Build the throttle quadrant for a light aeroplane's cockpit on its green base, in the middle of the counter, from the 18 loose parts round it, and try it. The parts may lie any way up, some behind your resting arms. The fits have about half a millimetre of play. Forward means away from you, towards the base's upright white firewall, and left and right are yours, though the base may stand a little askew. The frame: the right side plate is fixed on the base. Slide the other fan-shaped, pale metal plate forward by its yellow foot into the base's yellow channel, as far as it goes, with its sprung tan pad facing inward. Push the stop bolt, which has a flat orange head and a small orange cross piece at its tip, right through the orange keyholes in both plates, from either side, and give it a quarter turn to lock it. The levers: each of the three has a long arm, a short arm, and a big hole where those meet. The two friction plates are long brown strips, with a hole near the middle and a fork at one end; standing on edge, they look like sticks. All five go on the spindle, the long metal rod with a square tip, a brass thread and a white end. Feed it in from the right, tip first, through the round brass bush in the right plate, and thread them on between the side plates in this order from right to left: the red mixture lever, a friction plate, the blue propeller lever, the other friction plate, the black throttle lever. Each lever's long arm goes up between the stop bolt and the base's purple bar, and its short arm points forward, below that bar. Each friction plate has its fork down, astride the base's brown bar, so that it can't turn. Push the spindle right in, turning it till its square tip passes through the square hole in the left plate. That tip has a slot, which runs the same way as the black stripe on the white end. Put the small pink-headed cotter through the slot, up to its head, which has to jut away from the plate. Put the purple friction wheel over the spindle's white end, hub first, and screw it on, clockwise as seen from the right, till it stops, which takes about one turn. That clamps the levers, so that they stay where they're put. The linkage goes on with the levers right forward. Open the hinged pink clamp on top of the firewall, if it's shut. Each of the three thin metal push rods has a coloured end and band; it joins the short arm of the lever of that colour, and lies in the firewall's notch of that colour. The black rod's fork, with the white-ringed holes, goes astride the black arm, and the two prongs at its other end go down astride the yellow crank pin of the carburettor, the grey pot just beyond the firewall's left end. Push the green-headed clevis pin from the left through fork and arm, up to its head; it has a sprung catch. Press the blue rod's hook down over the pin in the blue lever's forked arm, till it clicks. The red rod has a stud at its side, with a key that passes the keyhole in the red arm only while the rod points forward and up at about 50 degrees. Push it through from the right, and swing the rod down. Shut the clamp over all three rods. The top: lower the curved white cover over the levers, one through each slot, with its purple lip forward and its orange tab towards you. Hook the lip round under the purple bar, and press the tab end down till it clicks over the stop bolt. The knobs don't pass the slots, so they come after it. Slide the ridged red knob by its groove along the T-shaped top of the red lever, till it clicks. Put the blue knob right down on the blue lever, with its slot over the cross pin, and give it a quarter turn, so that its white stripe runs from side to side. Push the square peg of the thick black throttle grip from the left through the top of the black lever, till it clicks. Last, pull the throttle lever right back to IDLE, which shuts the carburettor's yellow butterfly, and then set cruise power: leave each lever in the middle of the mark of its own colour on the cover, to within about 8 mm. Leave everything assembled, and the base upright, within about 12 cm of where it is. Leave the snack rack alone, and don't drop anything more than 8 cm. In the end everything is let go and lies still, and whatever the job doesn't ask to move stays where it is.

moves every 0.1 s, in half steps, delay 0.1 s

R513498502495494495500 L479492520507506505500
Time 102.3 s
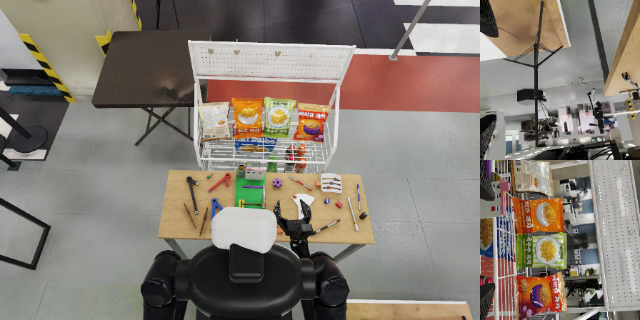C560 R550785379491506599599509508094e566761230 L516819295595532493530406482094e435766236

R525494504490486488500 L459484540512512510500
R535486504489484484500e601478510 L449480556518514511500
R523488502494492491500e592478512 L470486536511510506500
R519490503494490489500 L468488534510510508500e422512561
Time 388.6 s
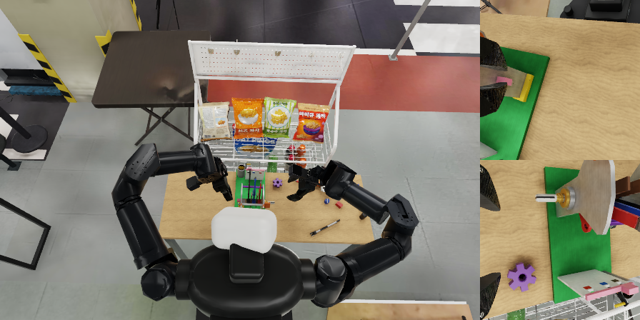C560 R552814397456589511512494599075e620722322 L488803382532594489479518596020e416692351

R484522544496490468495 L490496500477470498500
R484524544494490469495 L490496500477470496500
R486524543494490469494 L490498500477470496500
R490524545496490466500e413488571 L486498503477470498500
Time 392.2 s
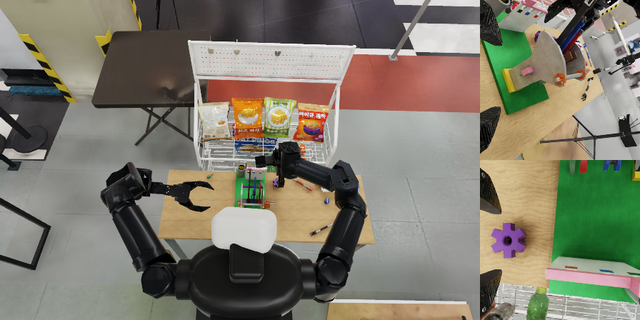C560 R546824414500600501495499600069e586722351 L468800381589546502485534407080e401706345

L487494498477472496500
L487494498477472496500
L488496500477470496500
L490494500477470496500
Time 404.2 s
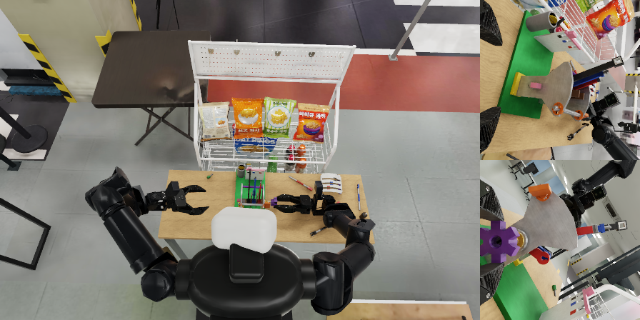C560 R537817382400501506505550586050e602757319 L463799380585547523526501403080e396697340

R486500501
R488498500
R488498500
R486500501
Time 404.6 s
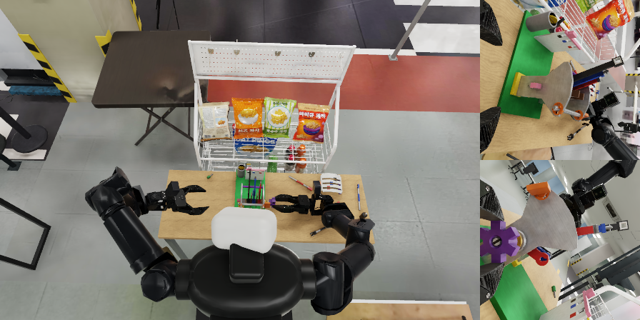C560 R535817382400501506505550586050e602757319 L463799380585547523526501403080e396697340

R488500500
R488498500
R486498501
R488498500
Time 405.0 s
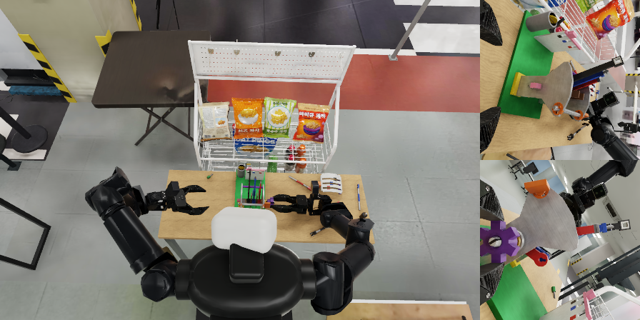C560 R532817382400501506506550586050e602757319 L463799380585547523526501403080e396697340

R488500500
R486500501
R486498501
R492498499
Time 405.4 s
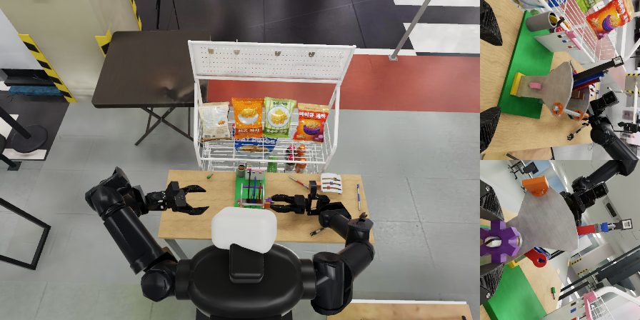C560 R530817382400501506506550586050e602757319 L463799380585547523526501403080e396697340

R500500500
hold
hold
hold
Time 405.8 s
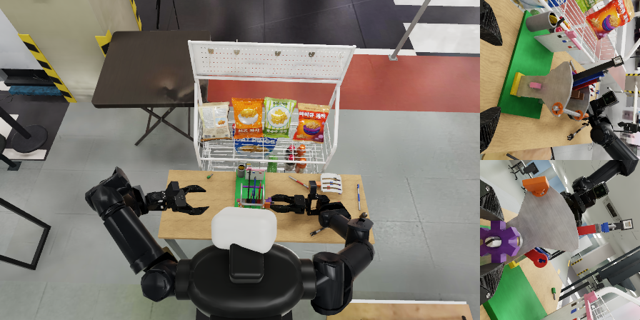C560 R530817382400501506505550586050e602756320 L463799380585547523526501403080e396697340

R498500500476502500490
R498500500452502503490
R498498500445500502490
R500498500445500502490
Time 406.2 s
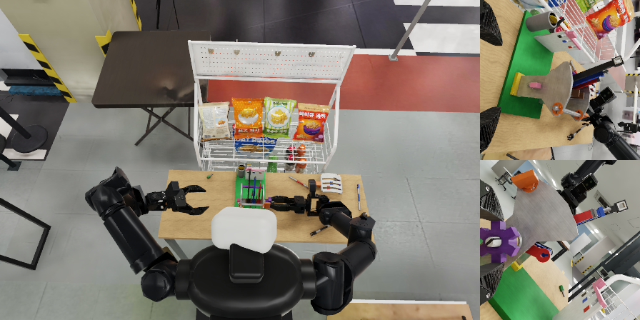C560 R530817382400501506505569572050e603754321 L463799380585547523526501403080e396697340

R500498500445500502490
R500500500445500502490
R500500500445500502490
R498498500445500502490
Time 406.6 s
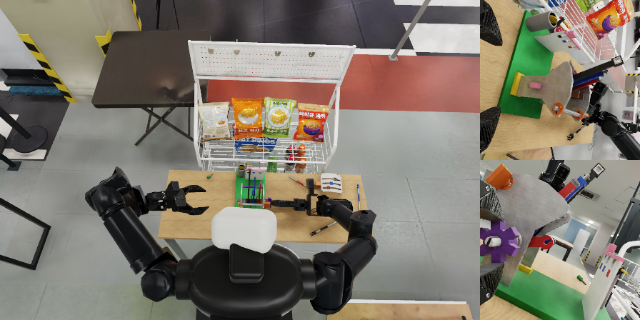C560 R530817382400502506504592538050e602751325 L463799380585547523526501403080e396697340

R500500500445500502490
R500500502445502502490
R500502502470500502490
R500500500494500501490
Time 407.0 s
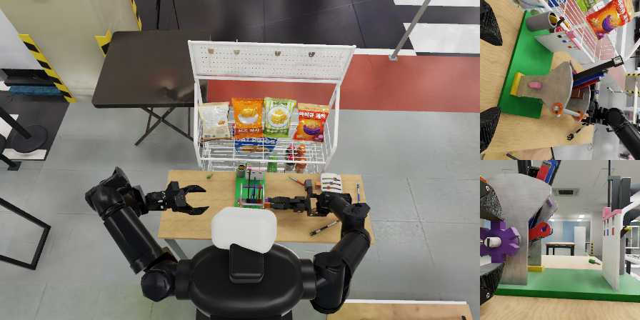C560 R530817382400502506502600500050e597751330 L463799380585547523526501403080e396697340

hold
hold
hold
hold
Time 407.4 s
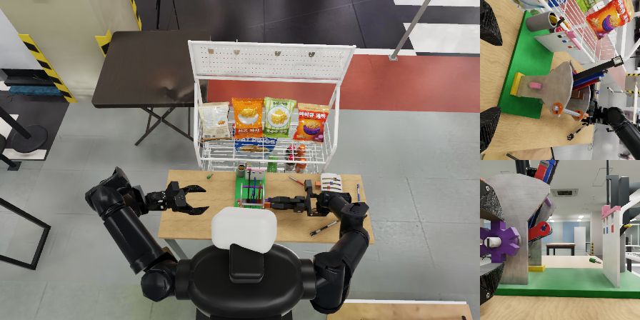C560 R530817382400502506502600500050e597751331 L463799380585547523526501403080e396697340

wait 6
R500500500500500500517
R500500500500500500517
R500500500500500500515
R502502502500500500508
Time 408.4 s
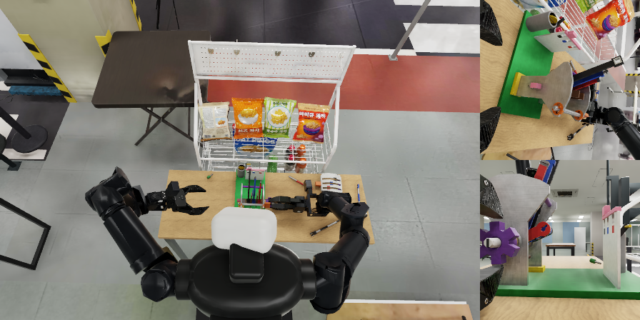C560 R530816382400502506502600500061e597751331 L463799380585547523526501403080e396697340

hold
hold
hold
hold
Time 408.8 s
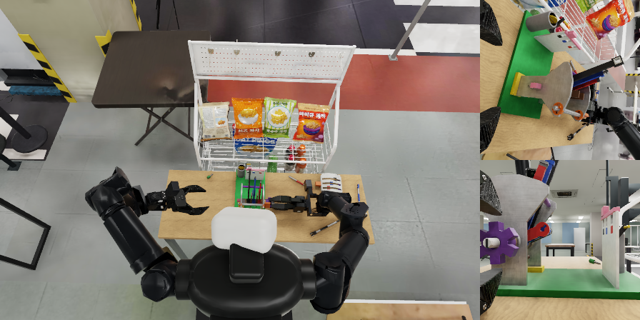C560 R530817382400501506501600500066e598751330 L463799380585547523526501403080e396697340

R500500500530500497500
R500500500560500495500
R499496494569498497500
R493496493567496500500
R495498497567498500500
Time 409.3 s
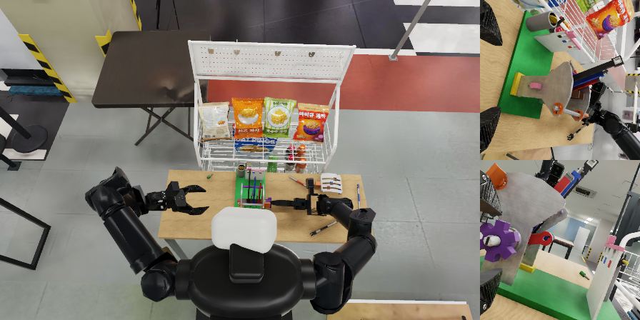C560 R530817382400502506505591541066e603751325 L463799380585547523526501403080e396697340

R500500498569500497500
R502500500569500497500
R502500502567500498500
R500502500536500497500
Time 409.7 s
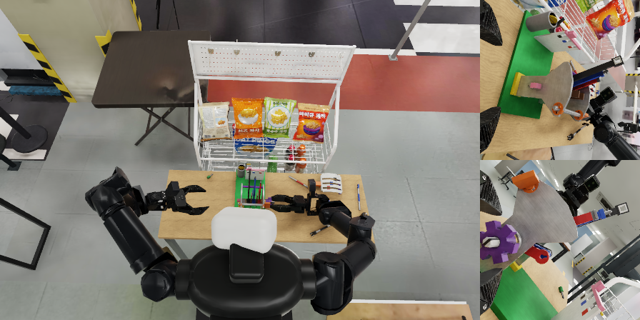C560 R530817382400501505505558581066e603755320 L463799380585547523526501403080e396697340

R502502500508502499500
R503498504502502500460
R502500502500500500460
R502500502500500500460
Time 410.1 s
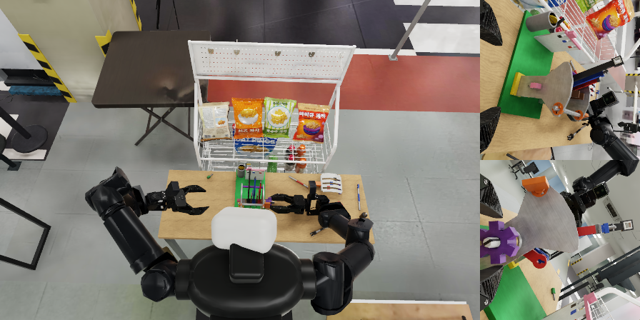C560 R530817382400501506506550586055e602757319 L463799380585547523526501403080e396697340

R500500502500500500460
R500500502500502500460
R500500502500502500460
hold
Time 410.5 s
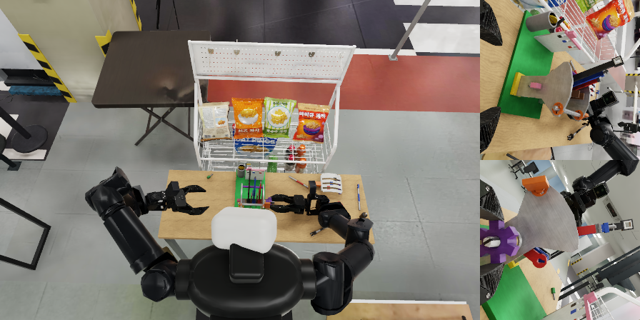C560 R530817382400501506506550586050e602757319 L463799380585547523526501403080e396697340

hold
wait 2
R502498500476500502490
R498498500452500503490
R494500499445500502490
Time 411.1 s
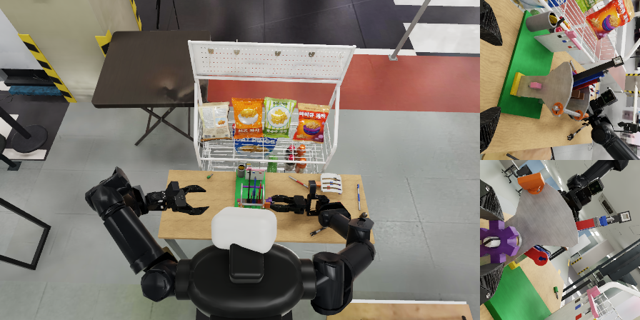C560 R530817382400501506506561579050e602756320 L463799380585547523526501403080e396697340

R492498499445500502490
R494498499445500502490
R496500501445500502490
R496500501446500504490
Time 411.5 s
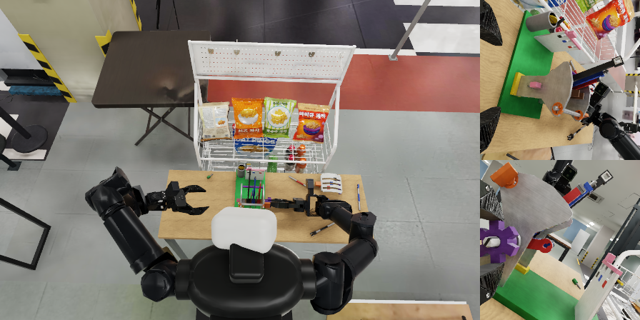C560 R529817382400502507505588548050e603752323 L463799380585547523526501403080e396697340

R498498500446498504490
R498498500445498502490
R498500500445500502490
R498500500470500502490
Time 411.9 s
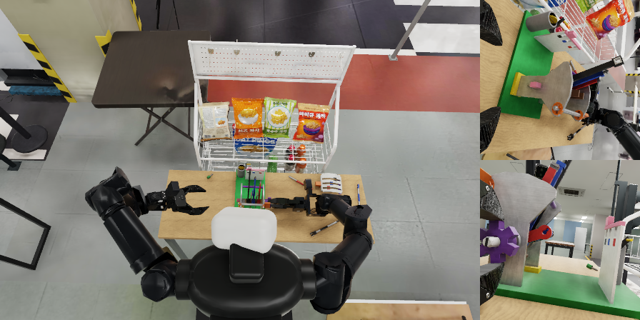C560 R529817382400502506502600508050e599751329 L463799380585547523526501403080e396697340

R498500500492500499490
R500500500
hold
hold
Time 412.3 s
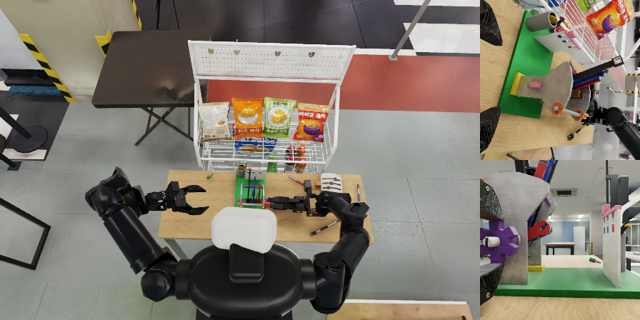C560 R529817382400502506502600500050e597751331 L463799380585547523526501403080e396697340

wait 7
R500500500500500500517
R500500500500500500517
R500500500500500500515
R500500500500500500508
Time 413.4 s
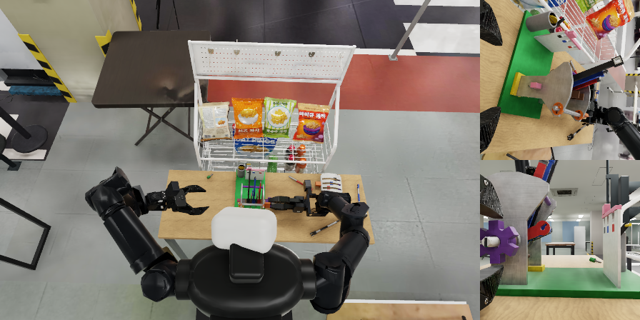C560 R529817382400502506502600500061e597751331 L463799380585547523526501403080e396697340

hold
hold
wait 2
R500500500530500498500
R500500500560500497500
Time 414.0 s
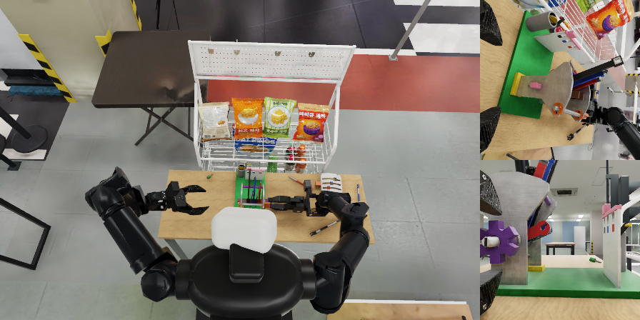C560 R529817382400502506503600504066e598751330 L463799380585547523526501403080e396697340

R499498496569498497500
R495498495567498498500
R498498498569500497500
R502500498569500497500
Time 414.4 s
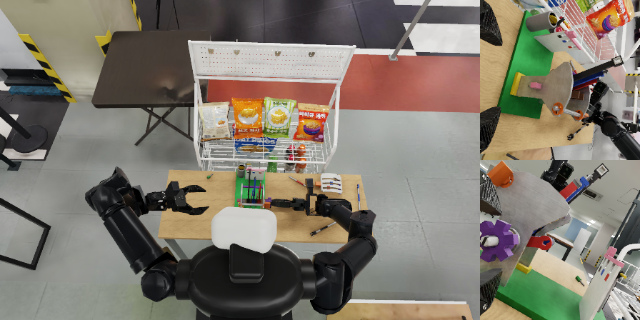C560 R529817382400502506505585552066e603752323 L463799380585547523526501403080e396697340

R500498498569500497500
R500500500569500497500
R502502502536500499500
R504502501508502501500
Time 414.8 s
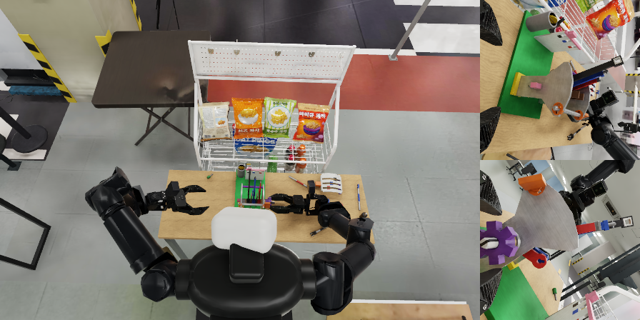C560 R529817381400501506506552585066e602756319 L463799380585547523526501403080e396697340

R503500504502502500460
R502500502500500500460
R502500502500500500460
R500500502500500500460
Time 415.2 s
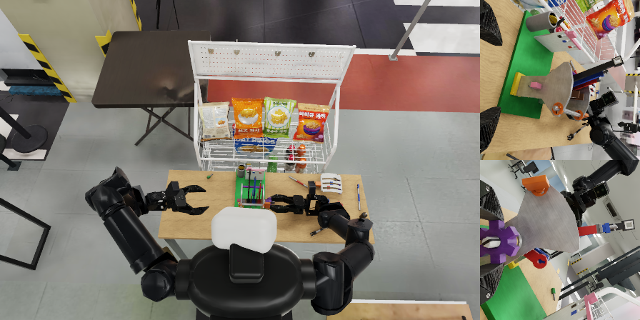C560 R529817382400501506506550586050e602757319 L463799380585547523526501403080e396697340

R500500502500502500460
R500498502500502500460
hold
hold
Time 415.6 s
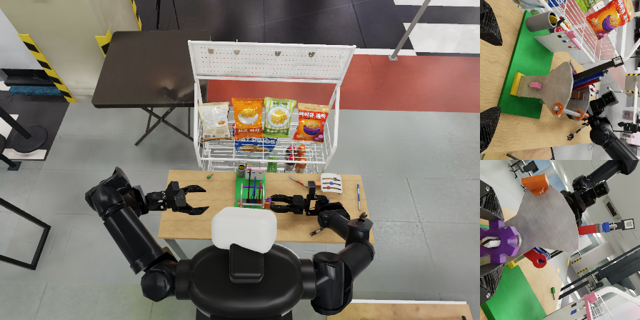C560 R529817382400502506506550586050e602756319 L463799380585547523526501403080e396697340

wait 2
R502500500476500502490
R500500500452500503490
R496498501445500502490
R494498501445500502490
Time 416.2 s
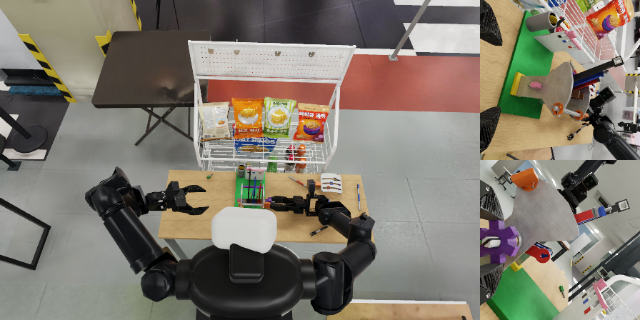C560 R529817382400501506505569572050e603754320 L463799380585547523526501403080e396697340

R494500499445500502490
R496500501447500502490
R498500500446500504490
R498500500446500504490
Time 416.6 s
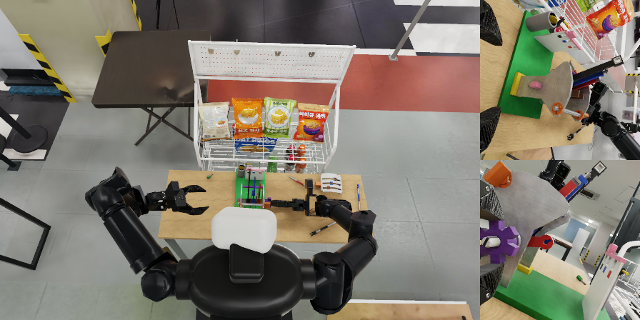C560 R529817382400502506504594533050e602751325 L463799380585547523526501403080e396697340

R500500500445500502490
R500500502445500502490
R500500502470500502490
R500502502492500499490
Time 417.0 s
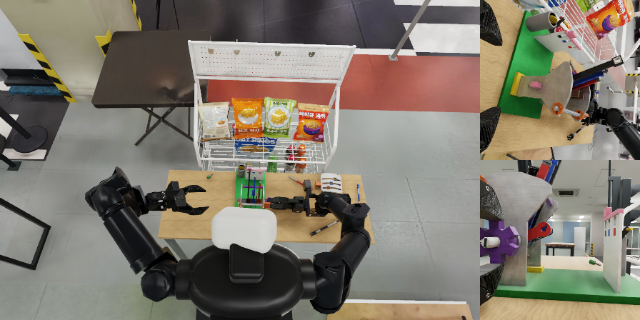C560 R528817382400502506502600502050e598751330 L463799380585547523526501403080e396697340

hold
hold
R500500500
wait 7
R500500500500500500517
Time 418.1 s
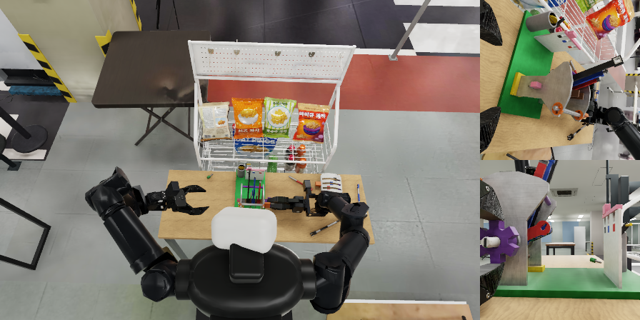C560 R528817382400502506502600499050e597751331 L463799380585547523526501403080e396697340

R500500500500500500517
R500500500500500500515
R500500500500500500508
hold
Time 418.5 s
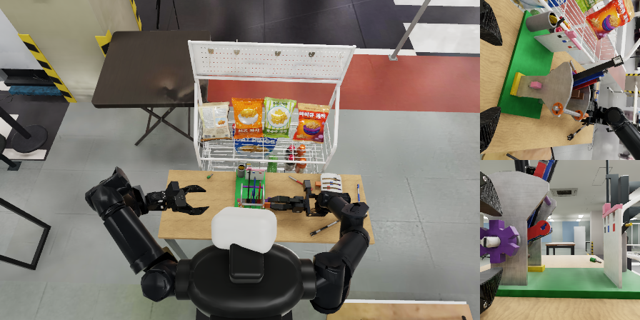C560 R528817382400502506502600499065e597751331 L463799380585547523526501403080e396697340

hold
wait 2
R500500500530500498500
R500500500560498497500
R499498494569498497500
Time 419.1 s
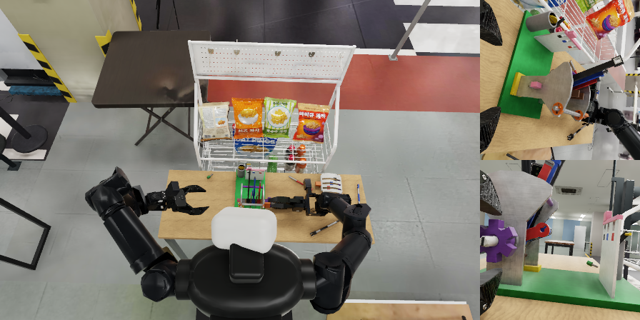C560 R529817382400503506504599516066e599751329 L463799380585547523526501403080e396697340

R495496495567498500500
R497498494567498498500
R497500496569498497500
R500500498569500497500
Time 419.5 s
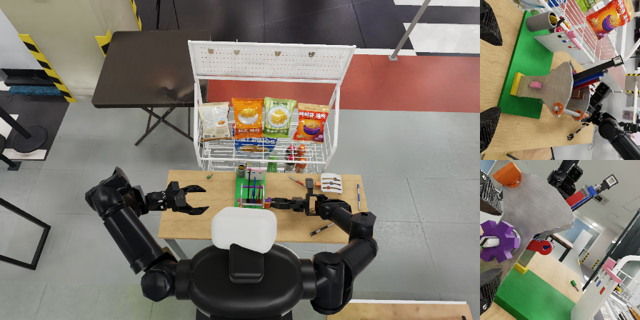C560 R529817382400502506505578563066e603753322 L463799380585547523526501403080e396697340

R500502498567500498500
R502504500536500499500
R502504500508500501500
R502500502502500500460
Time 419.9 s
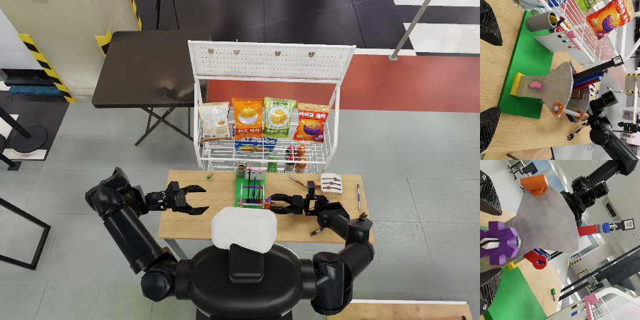C560 R528817382400501506506551586066e602757319 L463799380585547523526501403080e396697340

R500500500500500500460
R500500500500500500460
R500500500500500500460
R500500500500500500460
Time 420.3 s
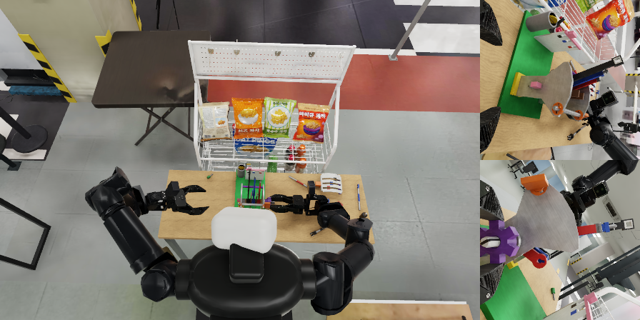C560 R529817382400501506506550586050e602757319 L463799380585547523526501403080e396697340

R500500500500500500460
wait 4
R500500500476500500490
R496500499452500503490
R496498499445500502490
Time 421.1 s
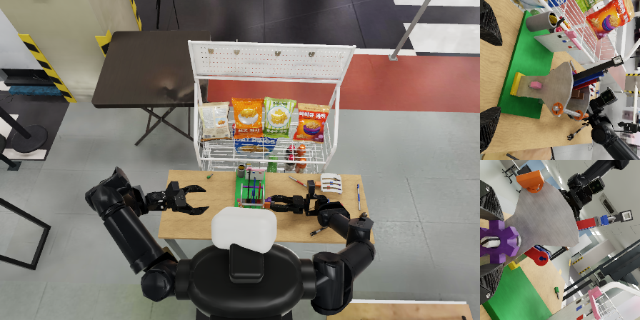C560 R528817382400501506506561579050e602755320 L463799380585547523526501403080e396697340

R496498499445500502490
R496498499446500504490
R498498498446500504490
R498500500445500502490
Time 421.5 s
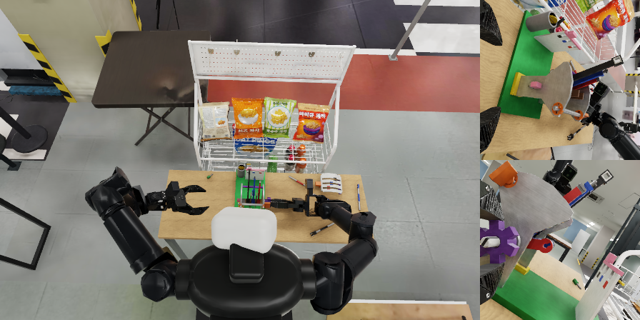C560 R528817382400502507504588547050e603752323 L463799380585547523526501403080e396697340

R498500500445500502490
R500500500446500504490
R500500500446500504490
R500502500467500500490
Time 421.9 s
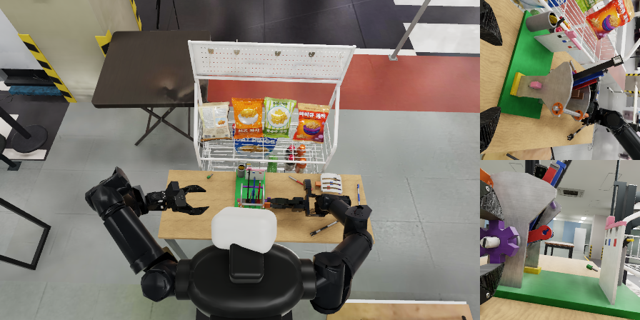C560 R528817382400501506502600508050e599751329 L463799380585547523526501403080e396697340

R500502500492500499490
hold
hold
R500500500
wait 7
R500500500500500500517
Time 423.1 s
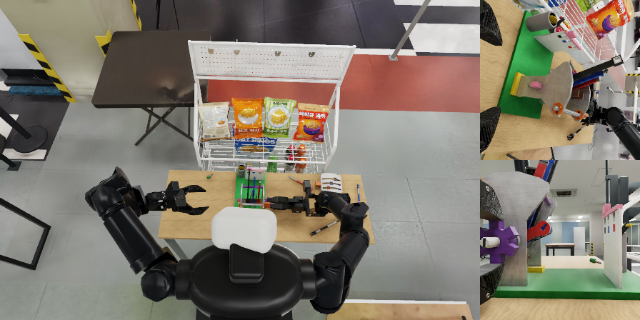C560 R528817382400502506502600499050e597751331 L463799380585547523526501403080e396697340

R500500500500500500517
R500500500500500500515
R500500500500500500508
hold
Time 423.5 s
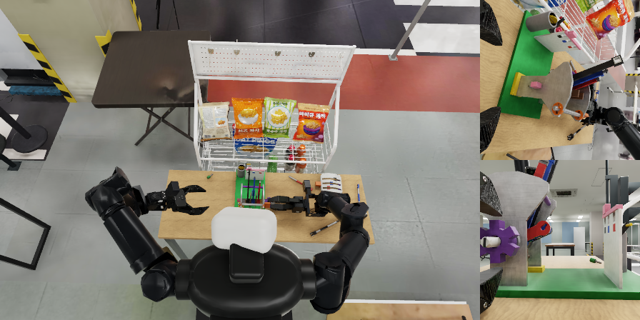C560 R528817382400502506502600499065e597751331 L463799380585547523526501403080e396697340

hold
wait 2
R500500500530500498500
R500500500560500497500
R499498496567498498500
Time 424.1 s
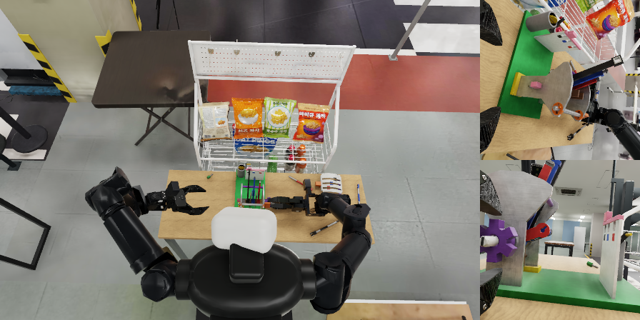C560 R528817382400502507503599515066e599751329 L463799380585547523526501403080e396697340

R495498495567498498500
R498498498569498497500
R499500496569498497500
R500498498569500497500
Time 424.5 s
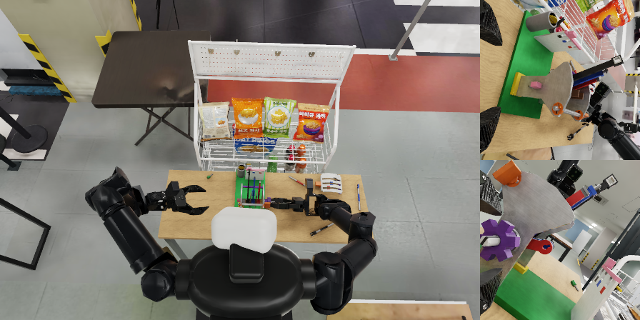C560 R528817382400502506505578563066e603753322 L463799380585547523526501403080e396697340

R500500498567500498500
R502502500536500497500
R502504500508502499500
R503502504502502500460
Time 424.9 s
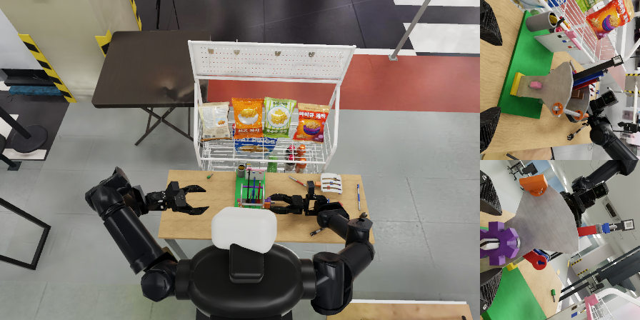C560 R528817381400501506506551586066e602757319 L463799380585547523526501403080e396697340

R500500500500500500460
R500500500500500500460
R500500500500500500460
R500498500500500500460
